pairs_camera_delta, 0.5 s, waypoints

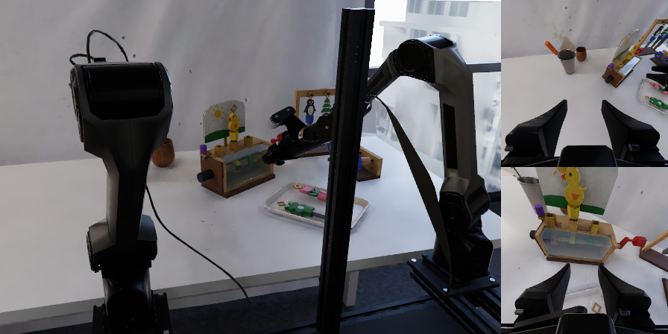R 61 -33 1115, -54 25 80, 69 -40 60, 47. L -247 -68 888, -1 29 96, 100 -1 2, 60. Camera 528, 0 -92 -40

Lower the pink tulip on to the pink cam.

R: position x=+106 y=+53 z=-20 rotation rx=-26.4 ry=+7.3 rz=-30.8 grip=+1 | L: position x=+0 y=+0 z=+0 rotation rx=-0.1 ry=+0.3 rz=+0.2 grip=+1
